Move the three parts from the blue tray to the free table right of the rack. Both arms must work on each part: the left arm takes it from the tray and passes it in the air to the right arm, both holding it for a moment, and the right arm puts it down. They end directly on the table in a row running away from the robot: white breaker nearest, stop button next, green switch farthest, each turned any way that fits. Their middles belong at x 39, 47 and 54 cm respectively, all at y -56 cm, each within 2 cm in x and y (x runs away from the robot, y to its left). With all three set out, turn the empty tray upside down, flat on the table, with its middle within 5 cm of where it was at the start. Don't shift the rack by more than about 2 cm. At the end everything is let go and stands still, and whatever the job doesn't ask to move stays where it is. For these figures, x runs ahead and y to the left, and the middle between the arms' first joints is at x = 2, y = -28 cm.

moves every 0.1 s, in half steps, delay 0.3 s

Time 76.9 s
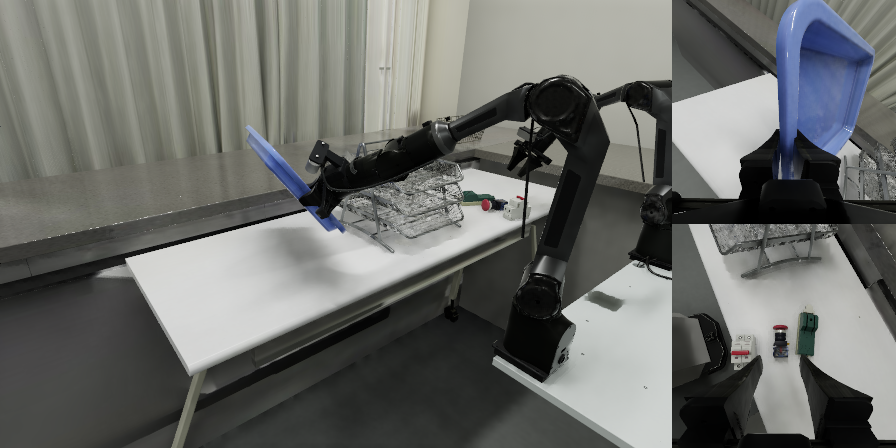C523 R645581557444583502478483596047 L483559442420540544533468589015

L496372522451502608490
L507374529450502606490
L519382536450502606490
L526390540448500605490
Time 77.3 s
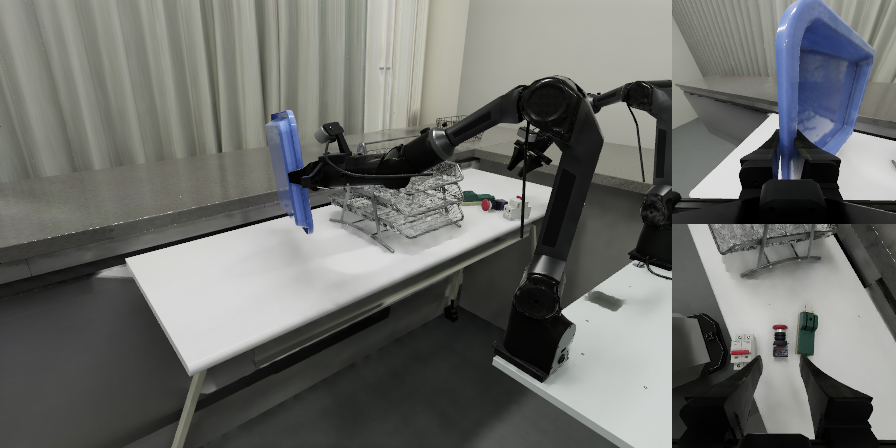C523 R645581557444583502478483596047 L480549445412514545547517586015

L535404548447500603490
L542414552446500601490
L544428558445500596490
L545440562444500592490
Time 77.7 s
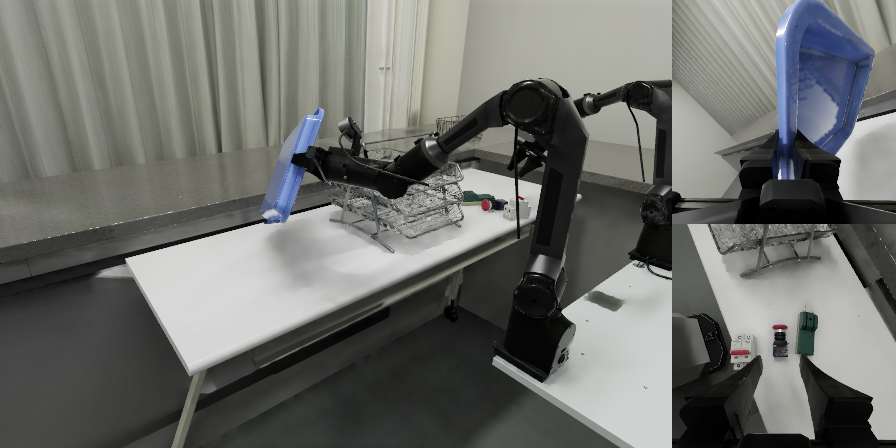C523 R645581557444583502478483596047 L482544454415493553535568565016

L541448555452502579490
L533448549464502569490
L524438531483502555490
L516426518497500545490
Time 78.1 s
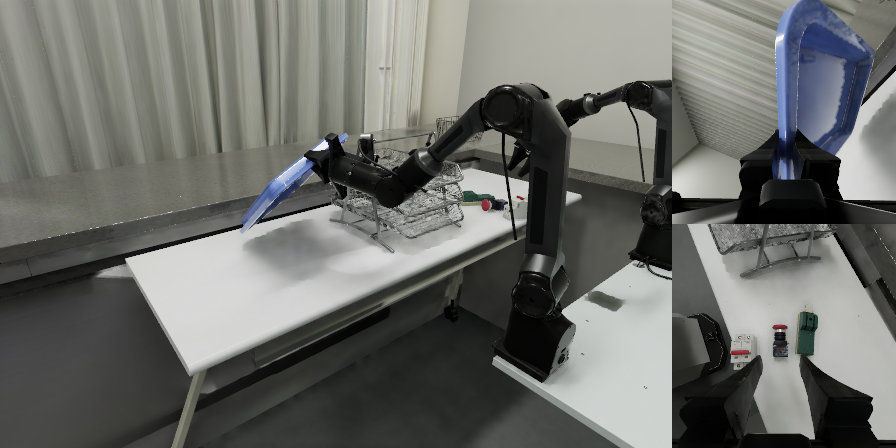C523 R645581557444583502478483596047 L488549466424488564507596526016

L509412503513500536490
L505406496519498530490
L502404493524498526490
L502404493524498526490
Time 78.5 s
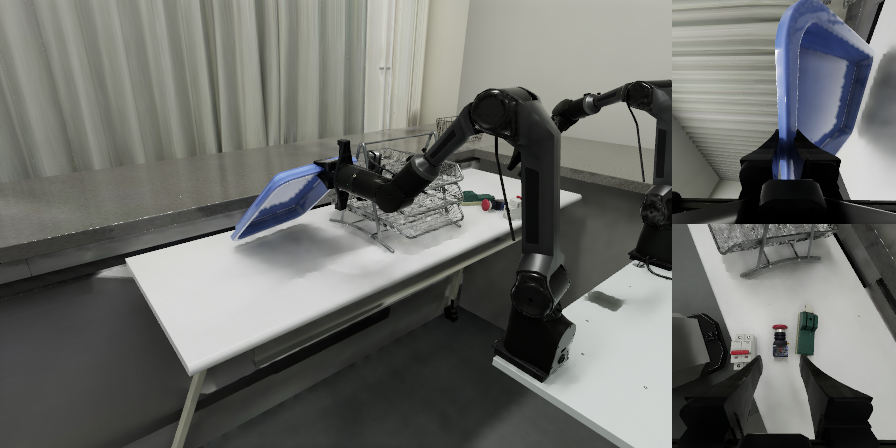C523 R645581557444583502478483596047 L491553471429492569494600506016

L502404491526498526490
L502406491526498524490
L502416491525498522490
L503434489520498517490
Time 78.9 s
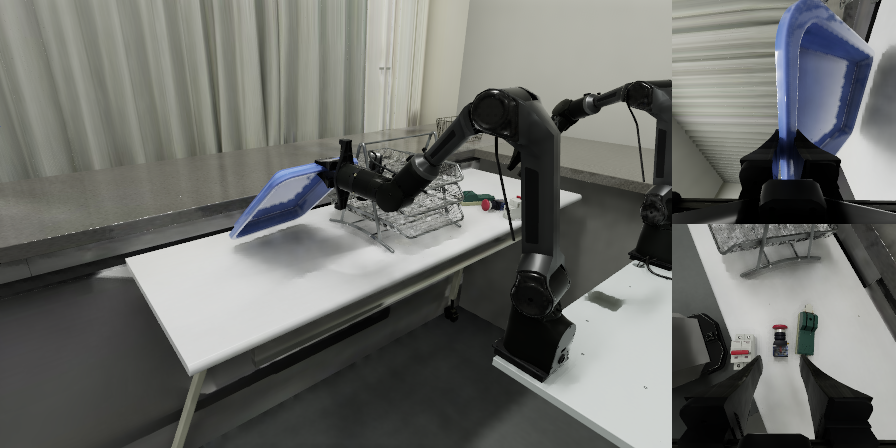C523 R645581557444583502478483596047 L491552471429491570492600506016

L503454489514500513490
L502472493509500508490
L501488496
hold
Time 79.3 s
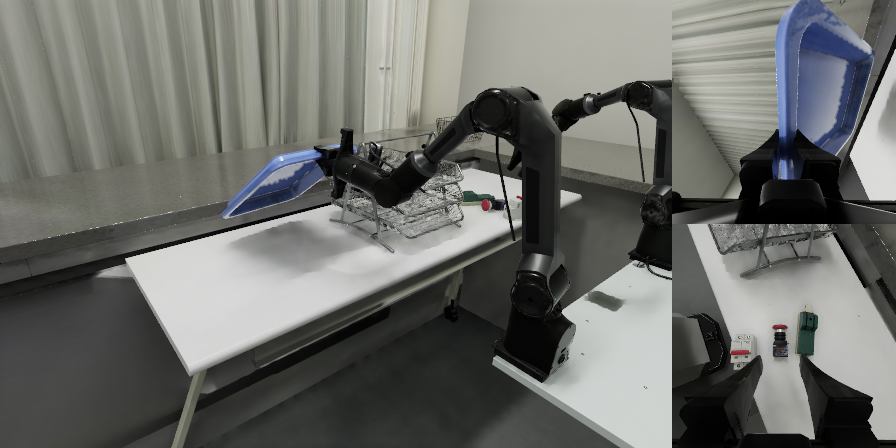C523 R645581557444583502478483596047 L491543471430478568484598515016

hold
hold
hold
L495506506497500497490
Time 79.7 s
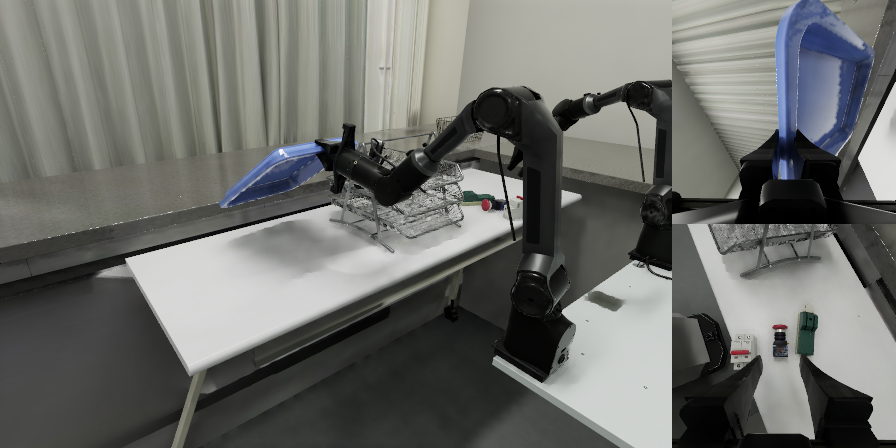C523 R645581557444583502478483596047 L491541471430476568483597517016

L491512513494500493490
L481522527488502489490
L471536538482502482490
L464548548479502477490
L461560553474502476490
L465560552476502476490
L473554550477502480490
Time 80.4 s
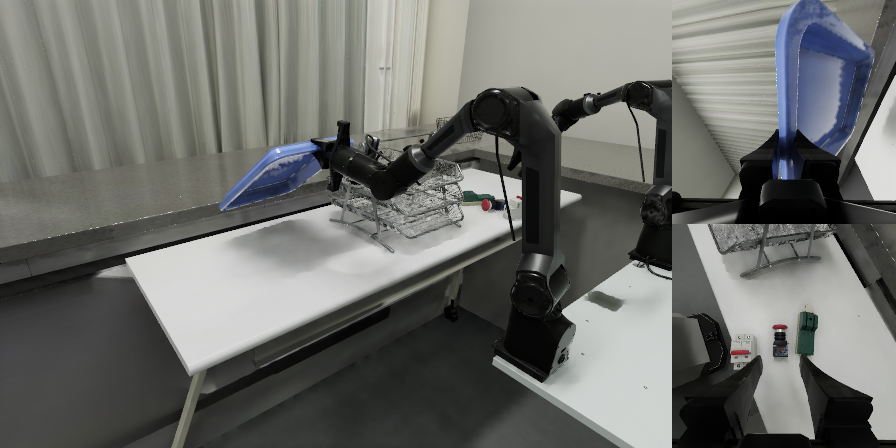C523 R645581557444583502478483596047 L487543475429484569488599511016

L482538539483502484490
L490526528488502489490
L498516513491502492490
L502510506491502492490
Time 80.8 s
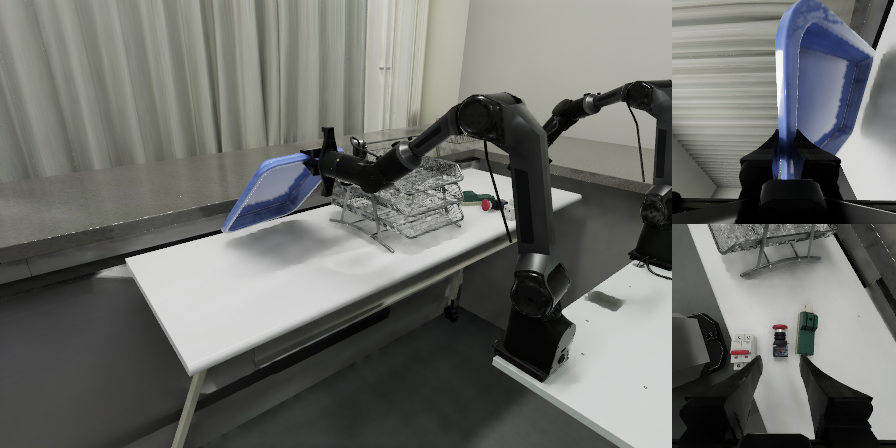C523 R645581557444583502478483596047 L482551482429500570500600500016

L516522491483500484524
L527536478474500474524
L540572465466500468519
L548612457463500465500
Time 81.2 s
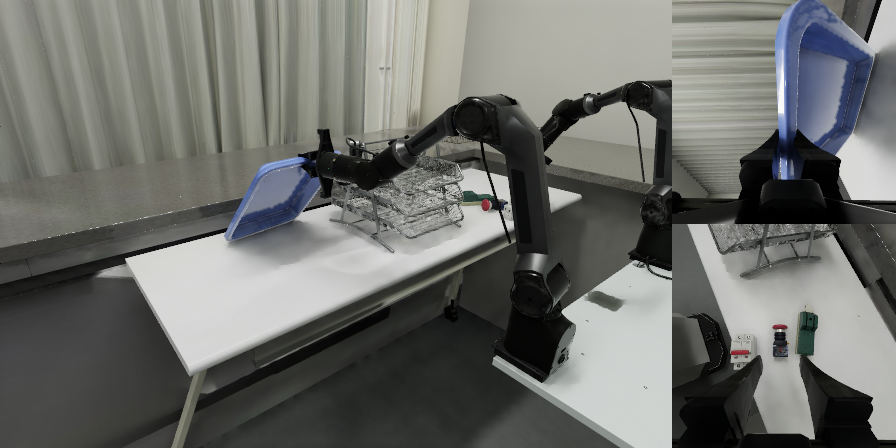C523 R645581557444583502478483596047 L482552482429504570503600497020

L549636454466500468500
L549644454471500473500
L548646457477502480510
L544644460481502485510
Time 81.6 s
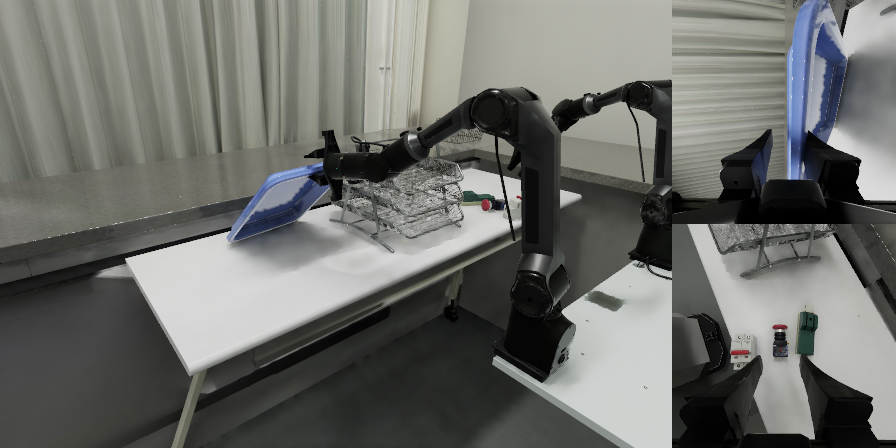C523 R645581557444583502478483596047 L488559476430522568516597484038

L538642468486502487515
L535652471483502486511
L529650479480502481524
L525644484475502478519
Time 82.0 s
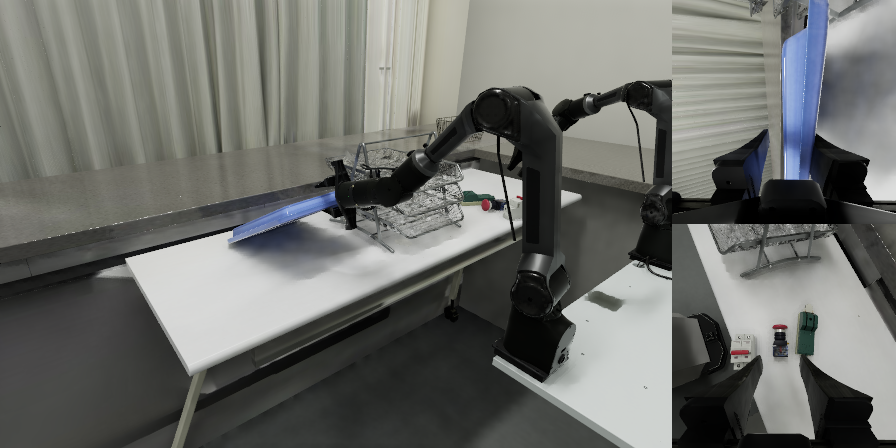C523 R645581557444583502478483596047 L494576470432531566522595478053

L519626488471502473509
L519610488466502470500
L525592480457500459500
L534578473445502449500
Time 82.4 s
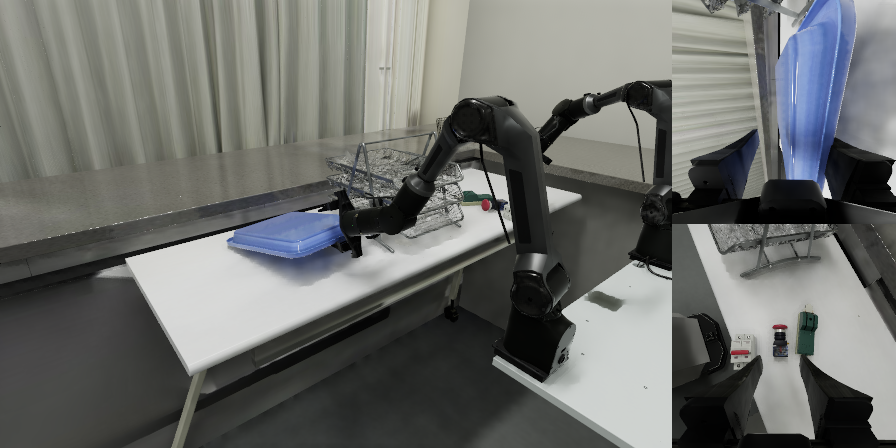C523 R645581557444583502478483596047 L496594467434540564528592472076

L547564461453502455500
L554550451466502468500
L556538448478502482500
L558536448483502486500
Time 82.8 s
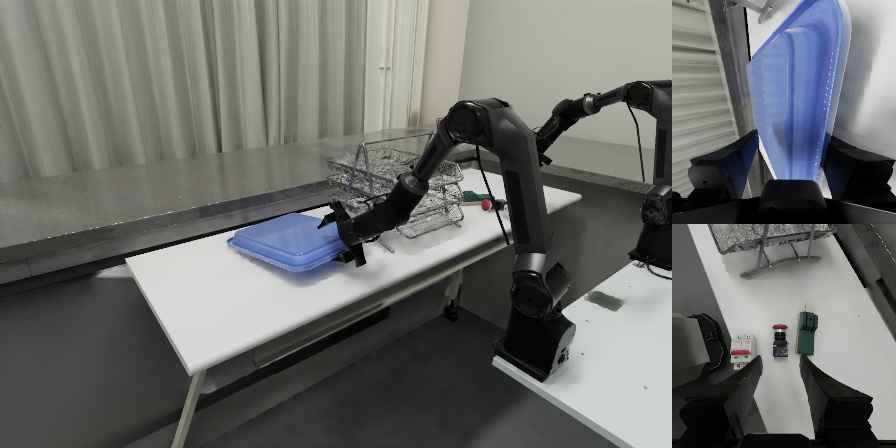C523 R645581557444583502478483596047 L498601465444562554544578456076

L562520442486502489500
L565502439492502494500
L565498437493502496500
L562502440492500494500
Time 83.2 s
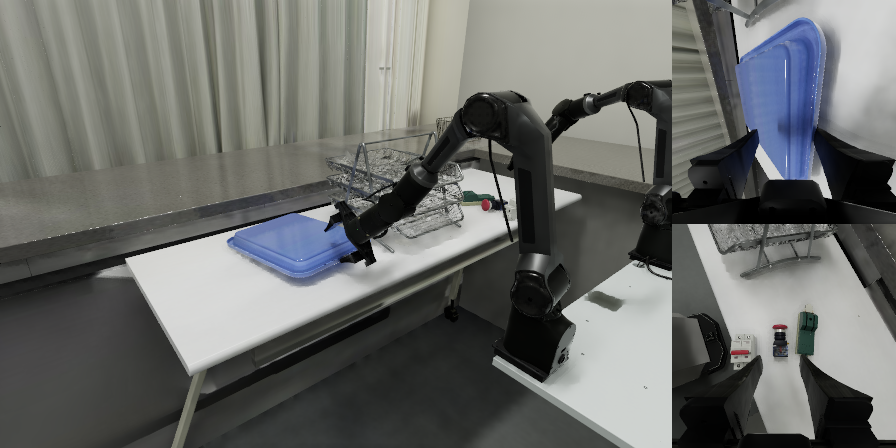C523 R645581557444583502478483596047 L503598460445564553546577455076

L549520452489500491500
L537536464486502489500
L529550473483502486500
L526556476483502486500
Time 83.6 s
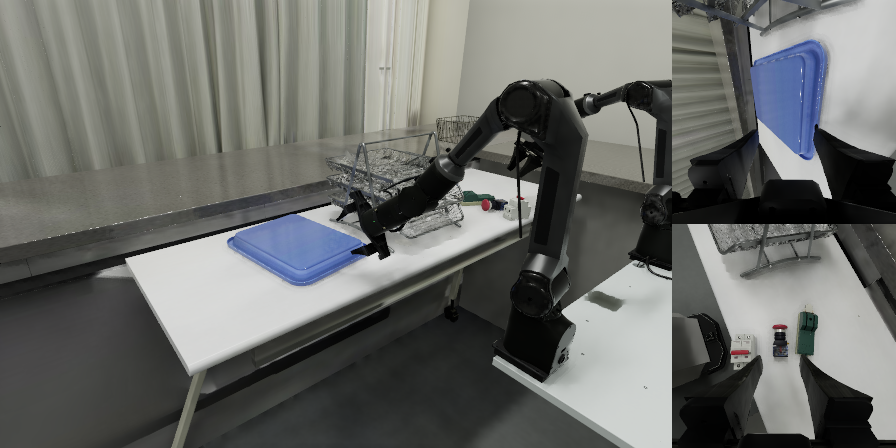C523 R645581557444583502478483596047 L509589454441558556541581459076

L523558479483502484500
L523560479483502484500
L523560479483500484500
L522560477483500484500
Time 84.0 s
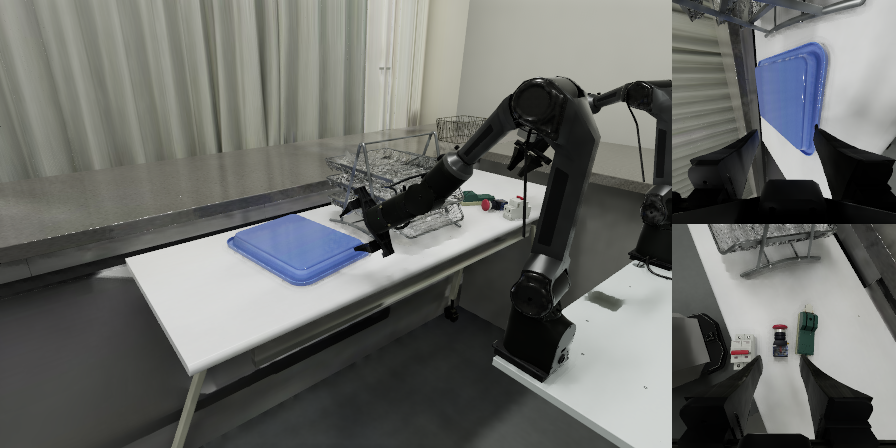C523 R645581557444583502478483596047 L510587453441557557540582460076

L519554480483500486500
L514542485486502489500
L508524493492502494500
L505512496
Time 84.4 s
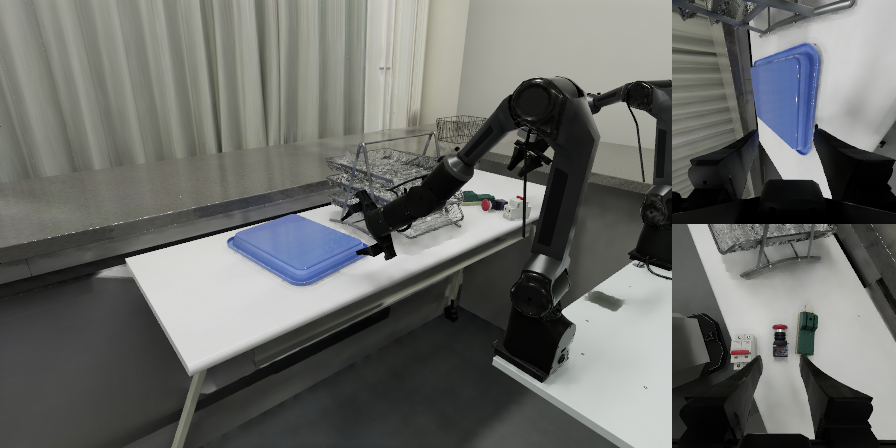C523 R645581557444583502478483596047 L512591452443562555543579456076

L502506499
hold
hold
hold
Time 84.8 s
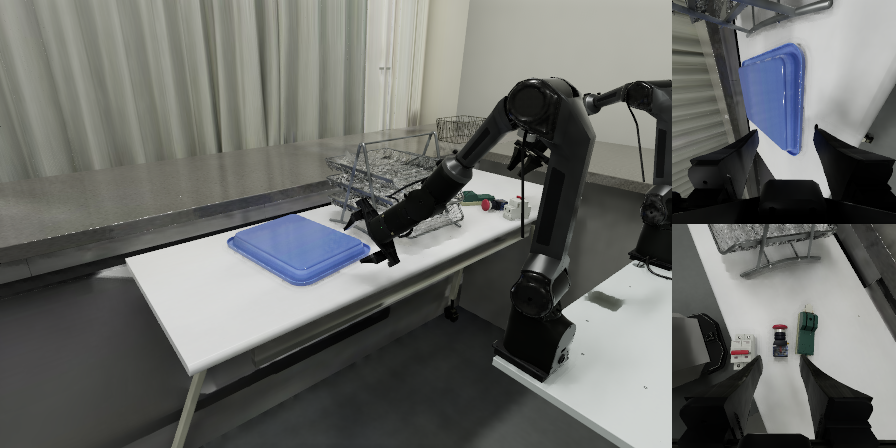C523 R645581557444583502478483596047 L513594451445565553545576453076

hold
hold
hold
hold
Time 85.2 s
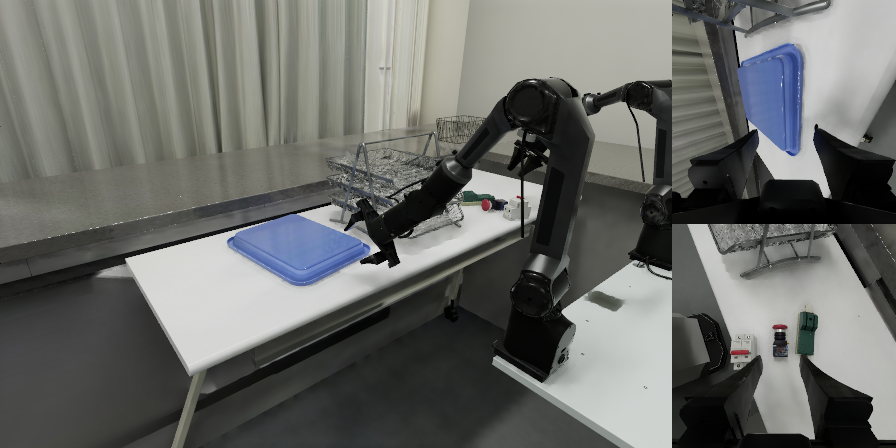C523 R645581557444583502478483596047 L513595451445565553545576453076

hold
hold
hold
hold
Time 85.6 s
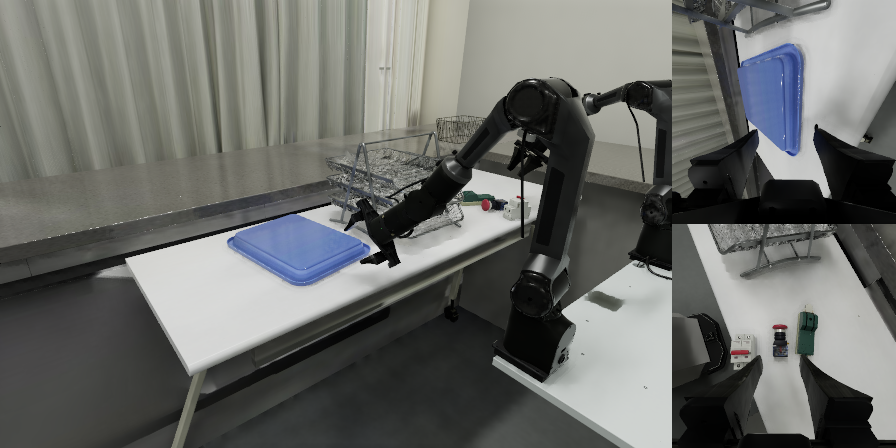C523 R645581557444583502478483596047 L513595451445565553545576453076

hold
hold
hold
hold
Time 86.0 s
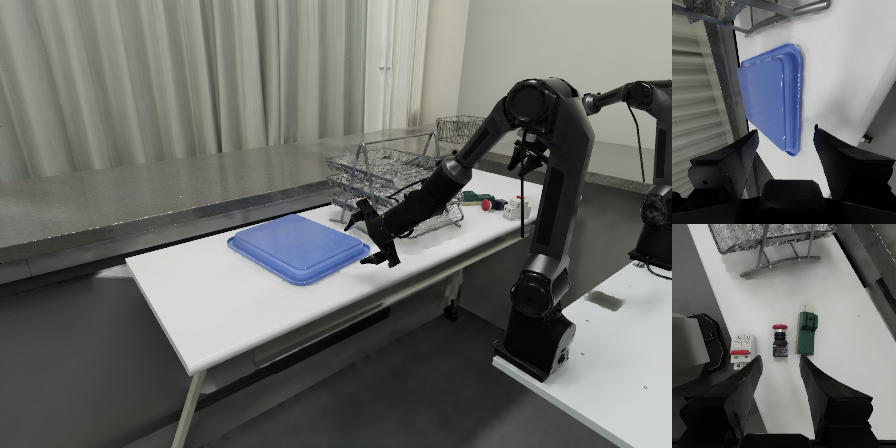C523 R645581557444583502478483596047 L513595451445565553545576453076

done
